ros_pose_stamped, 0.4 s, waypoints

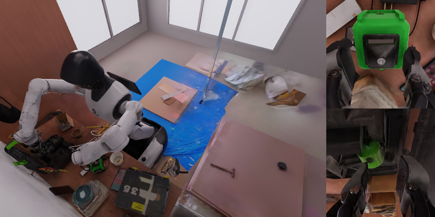R 498 -285 161, 7 -10 -99, 100 5 7, 37. L 348 91 124, -15 -21 -97, -81 59 0, 60. Camera 473 769 1278, -55 -34 -76, -53 85 0
right_pose: {position: {x: 0.4981, y: -0.2850, z: 0.1609}, orientation: {x: 0.688, y: 0.723, z: -0.011, w: 0.061}}
right_gripper: {position: 0.0366}
left_pose: {position: {x: 0.3478, y: 0.0911, z: 0.1237}, orientation: {x: 0.450, y: -0.884, z: 0.059, w: 0.116}}
left_gripper: {position: 0.0600}

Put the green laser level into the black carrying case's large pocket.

right_pose: {position: {x: 0.4980, y: -0.2847, z: 0.1608}, orientation: {x: 0.687, y: 0.723, z: -0.014, w: 0.064}}
right_gripper: {position: 0.0368}
left_pose: {position: {x: 0.3450, y: 0.0888, z: 0.1129}, orientation: {x: 0.448, y: -0.884, z: 0.061, w: 0.118}}
left_gripper: {position: 0.0597}
